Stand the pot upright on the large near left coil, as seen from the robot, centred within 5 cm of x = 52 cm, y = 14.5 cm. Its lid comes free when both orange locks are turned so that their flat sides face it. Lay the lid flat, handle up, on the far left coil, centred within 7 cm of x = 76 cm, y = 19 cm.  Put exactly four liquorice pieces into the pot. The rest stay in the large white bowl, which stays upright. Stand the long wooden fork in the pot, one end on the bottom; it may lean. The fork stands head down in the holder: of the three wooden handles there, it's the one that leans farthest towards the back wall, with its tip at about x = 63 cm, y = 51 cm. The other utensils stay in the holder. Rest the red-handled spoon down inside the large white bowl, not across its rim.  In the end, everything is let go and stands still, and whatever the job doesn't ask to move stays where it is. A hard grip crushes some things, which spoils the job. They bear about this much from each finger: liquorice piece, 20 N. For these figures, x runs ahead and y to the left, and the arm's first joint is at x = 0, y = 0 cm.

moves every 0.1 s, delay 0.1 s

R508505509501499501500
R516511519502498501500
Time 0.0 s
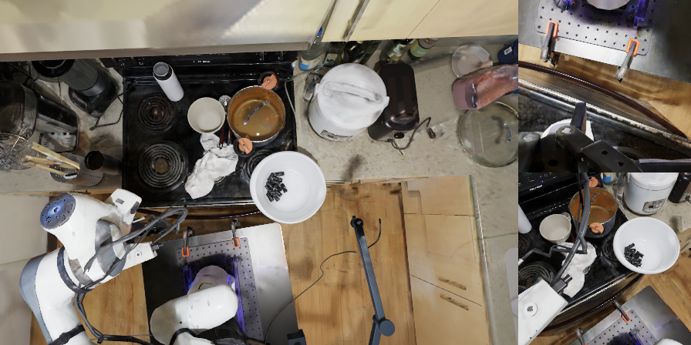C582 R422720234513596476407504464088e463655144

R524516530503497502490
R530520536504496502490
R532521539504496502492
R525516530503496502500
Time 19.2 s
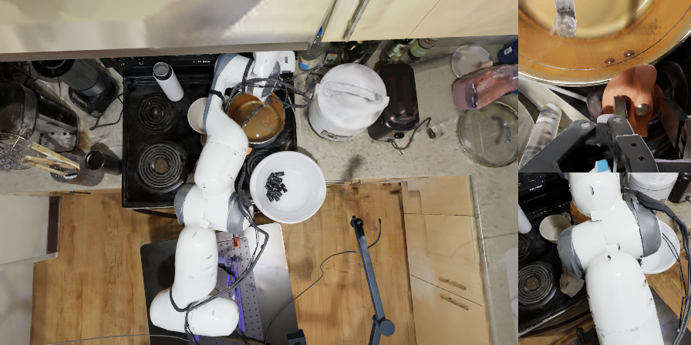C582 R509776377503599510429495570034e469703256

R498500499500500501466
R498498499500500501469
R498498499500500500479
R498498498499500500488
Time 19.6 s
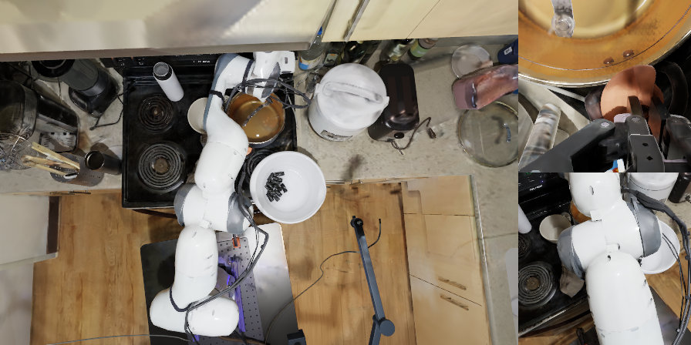C582 R509776377503599510429495570012e469702256

R498498498500500500488
R498498498500500500487
R498498498
R498498498
R498498498
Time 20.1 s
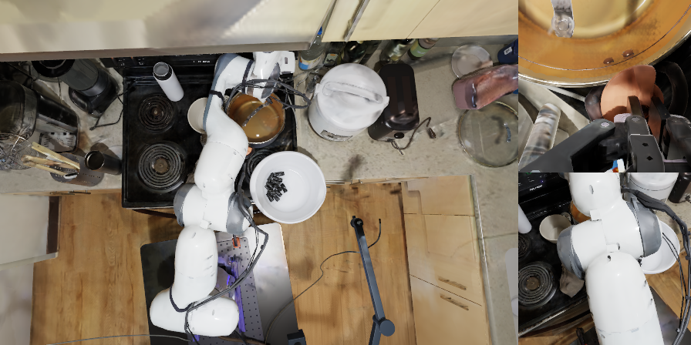C582 R509776377503599511429495570012e469702256

R499498498
R500498498498477498490
R501498498498455495490
R502499498497437493490
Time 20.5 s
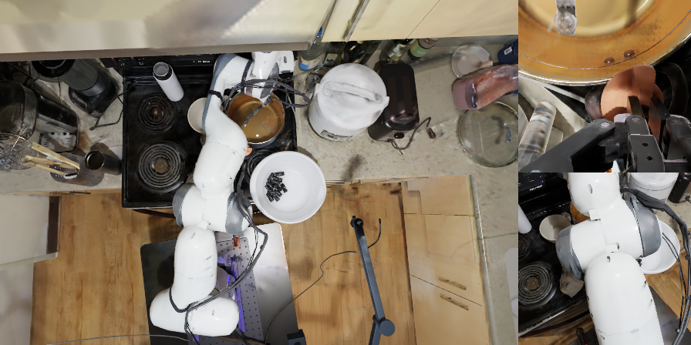C582 R508776377503599511418496557012e469701255

R503498498497429492490
R506498498497425491490
R507498498498423491490
R508499498498423491490
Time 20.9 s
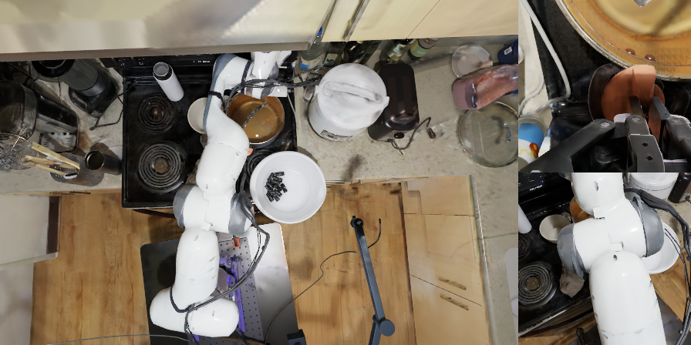C582 R507776377502599510401503486012e470700255

R508499499498423491490
R508499499498423491490
R509499499498423490490
R509499499499446493490
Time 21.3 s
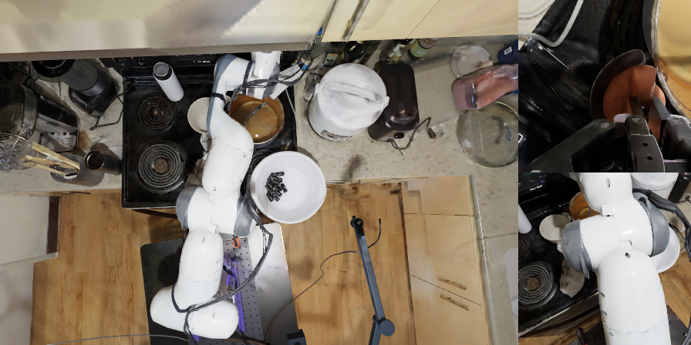C582 R506776377502599510441509420013e472700254

R510499498499468495490
R511499498499485497490
R511499498499493497490
R511499498500496498490
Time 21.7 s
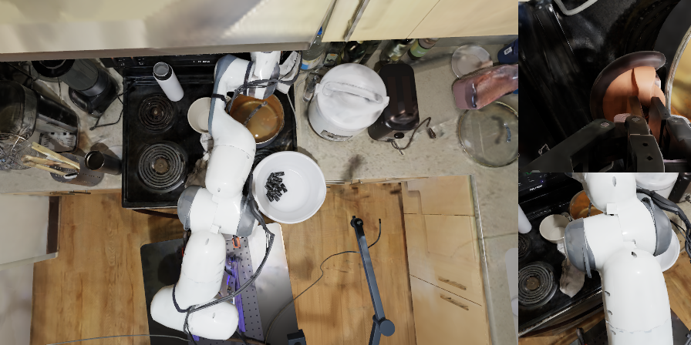C582 R506776377501599510463510407012e473700254

R511499498500498498490
R511499498
R509499499
R505498500
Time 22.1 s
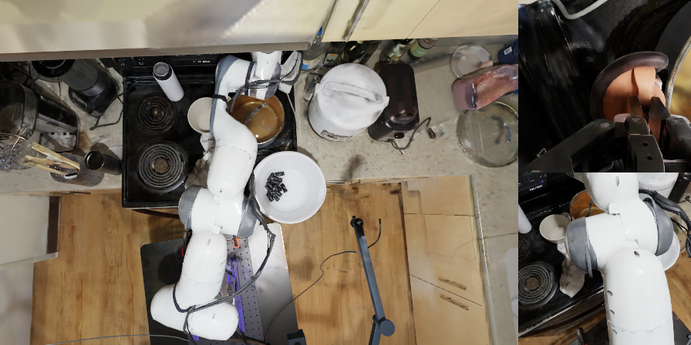C582 R508776376502599510466510407012e474700254

R503498501
R501498501
R501498502
R501498502
R501498502
R501498502
R501498502
R501498502
R501498502500500500527
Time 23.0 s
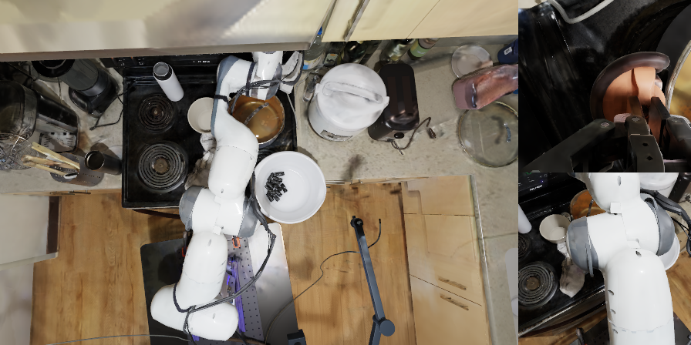C582 R509776376503599510466510407012e475699253

R501498502500500500527
R500498502500500500527
R499502500500500500518
R498507498499500501508
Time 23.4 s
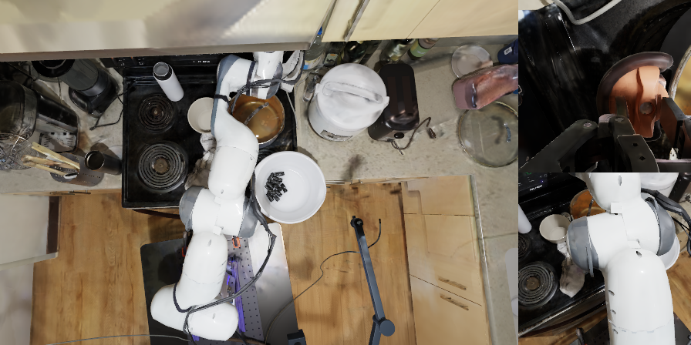C582 R509774377503599511466512407040e475699253

R498508498
R498508498
R498507498
R498506499
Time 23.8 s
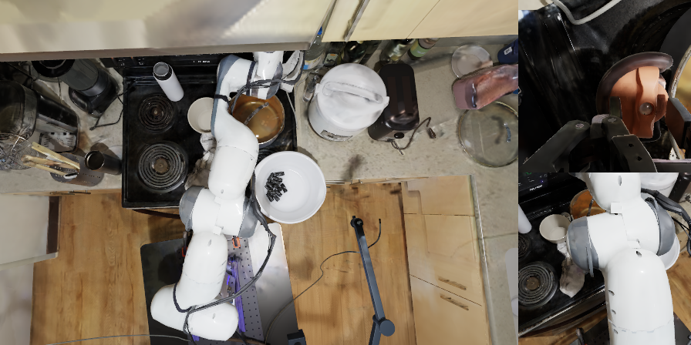C582 R509775377503599511466511407040e475699253

R498503499
hold
hold
R498481500
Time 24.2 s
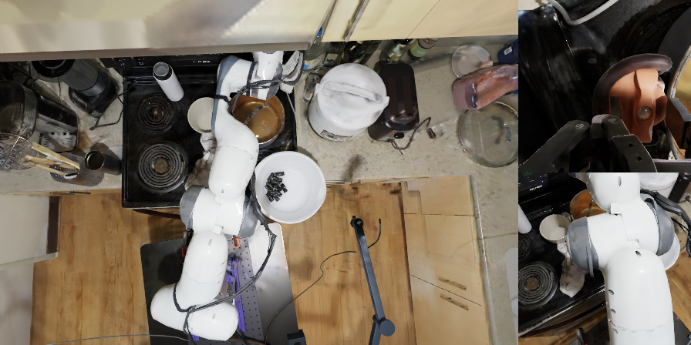C582 R509776376503599510466511407040e475699253

R498464500
R497457497500509501500
R496456494500517501500
R494467490500523502500
R493477488499526502500
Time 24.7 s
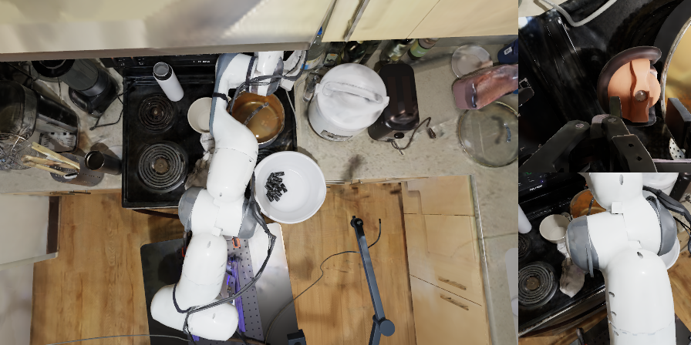C582 R509765376503599510455511411040e474697252

R493487486498527502500
R493492483498528502500
R493494483498529502500
R493494482499529502500
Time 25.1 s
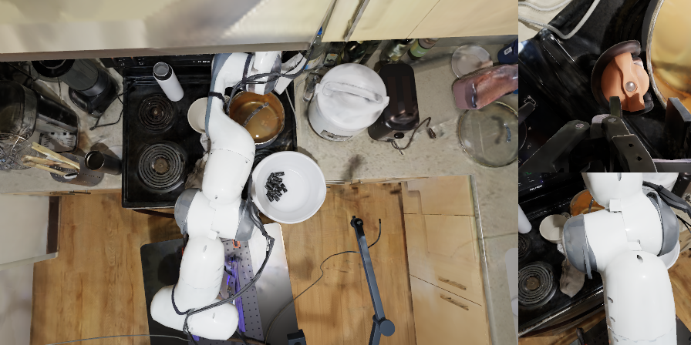C582 R507762373504600508433509427040e473693251

R494494482499529501500
R494494482500529501500
R494495484500529501500
R494495485501529501500
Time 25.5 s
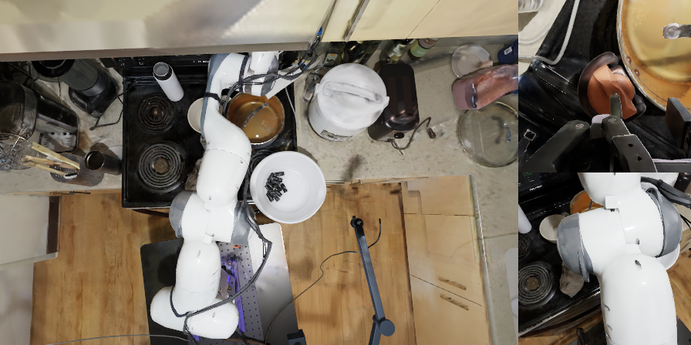C582 R506762369504600505415506448040e471689250

R495496485501529501500
R495496486501529501500
R495496486501529501500
R495496486502529501500
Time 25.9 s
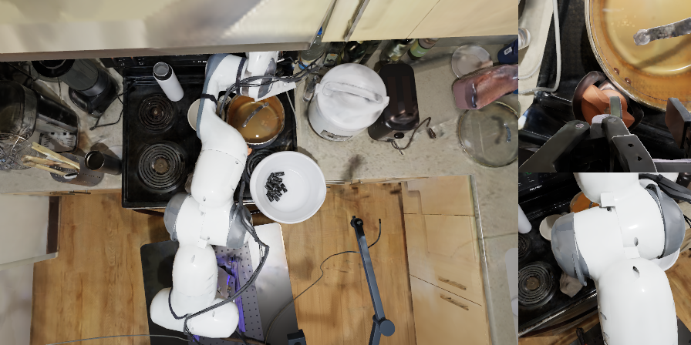C582 R505762365504600502403505474040e469685248

R495496486502529501500
R495496486502529501500
R494496486502529501500
R494496486502529501500
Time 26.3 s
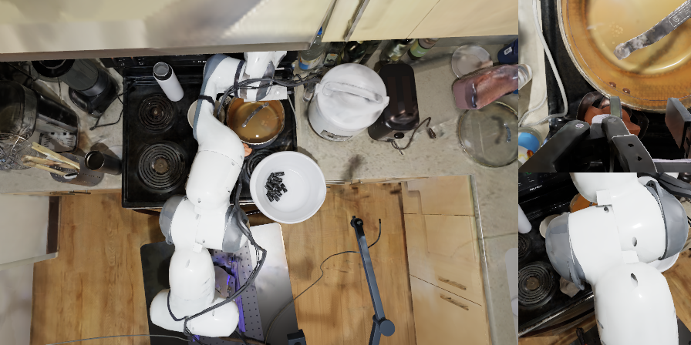C582 R503762362504600501400504502040e467682246

R494496486501529501500
R494496486501529502500
R494496486502529502500
R494496485501529501500
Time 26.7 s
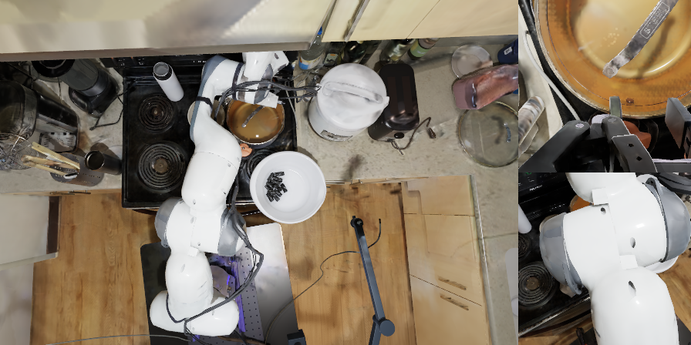C582 R502762359502600500405502530040e465680245

R493496484501528501500
R493496484502528501500
R492497482502529501500
R492497480502529501500
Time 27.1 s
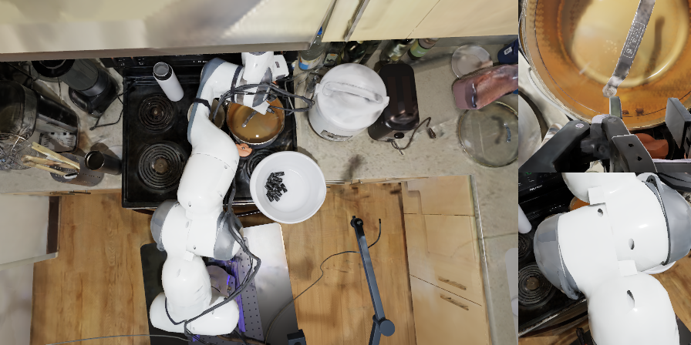C582 R501762355502600498417502555040e463677243

R491498480502522501500
R491499481502515501500
R492499483502510501500
R493499484502507501500
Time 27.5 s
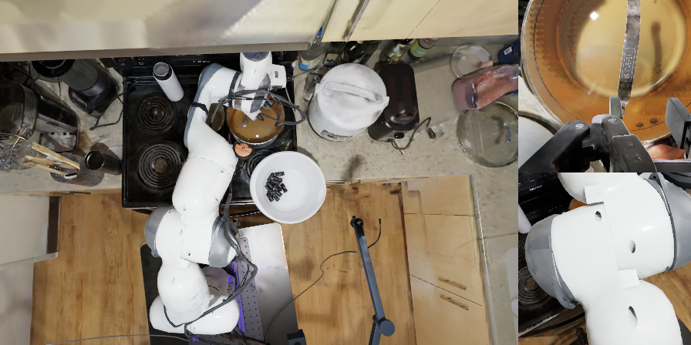C582 R499763350501600497427502569040e462673240

R494499486503506501500
R494499487503505500500
R494499488503505500500
R494498489502504500500
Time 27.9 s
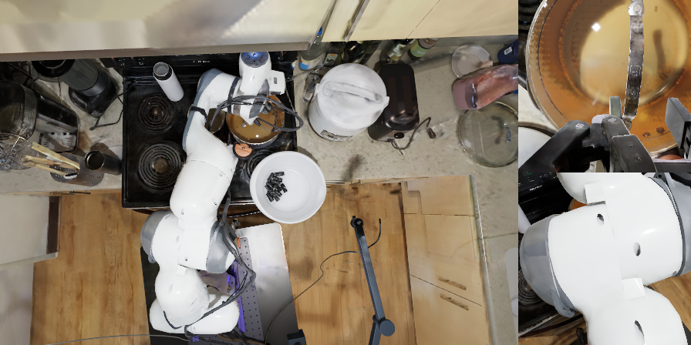C582 R498763347500600498430502571040e461670237

R495497492502503500500
R497496495502503500500
R498496497503503500500
R499496498503502500500
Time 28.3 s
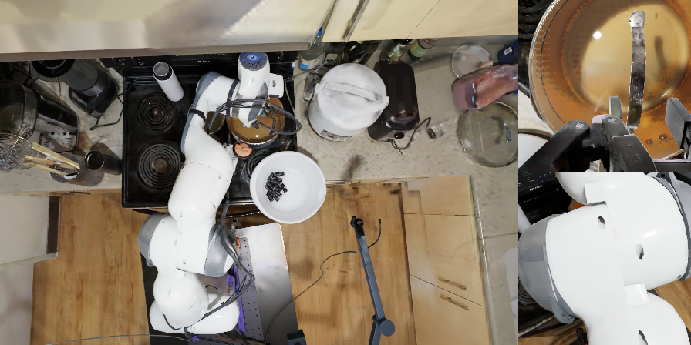C582 R497764345500600497431502572040e461669236

R499497498503502500500
R498496499
R498497498
R498497499
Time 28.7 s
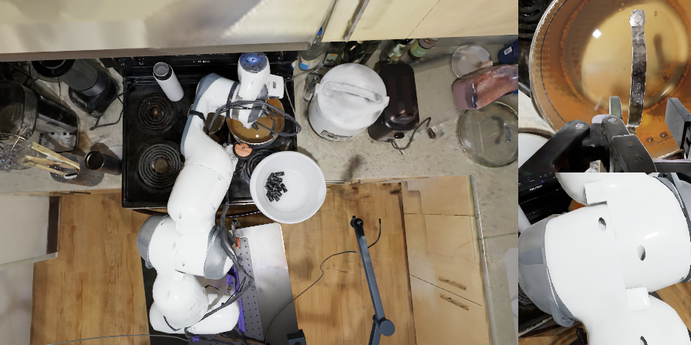C582 R497763345500600499432500573040e460668235

R499499499
hold
hold
hold
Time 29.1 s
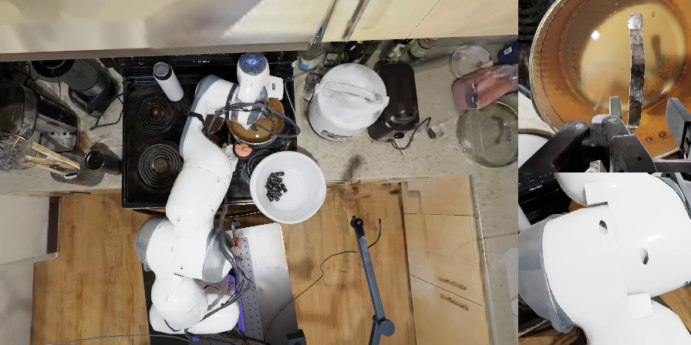C582 R496763345500600500432500573040e460667234

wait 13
R500506501
R499512500
R499517499
R498520498
R498519496
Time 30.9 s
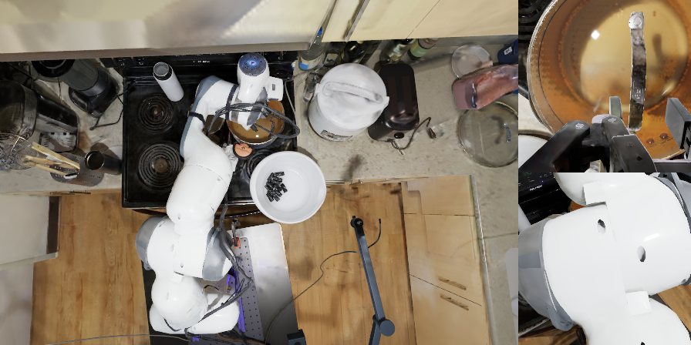C582 R497766345500600500432500574040e460668235

R497516496
R497513496
R497512497
R497509497
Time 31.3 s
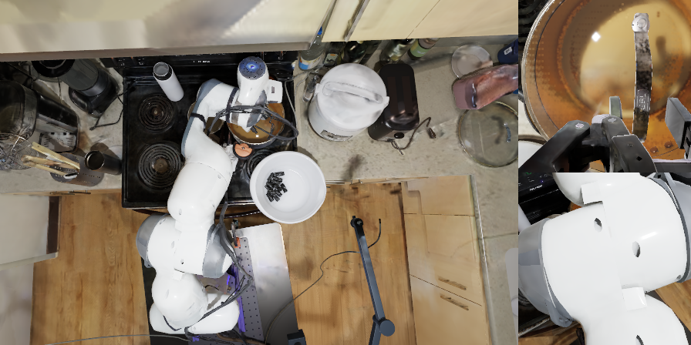C582 R497770345500600500432500574040e460669236

R498509497
R498510498
R497508498
R497507498
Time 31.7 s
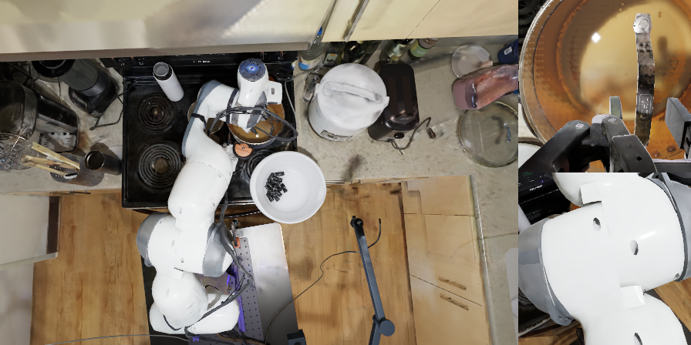C582 R497772345500600500433500574040e460669236

R497505497
R497504497
R497503497
R497503497
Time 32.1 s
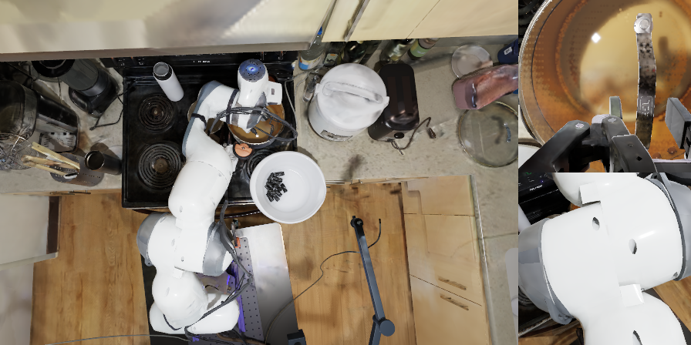C582 R497773345500600500433500574040e460669236

R498502497
R498501498
R499499498500499500460
R500498498500499500460
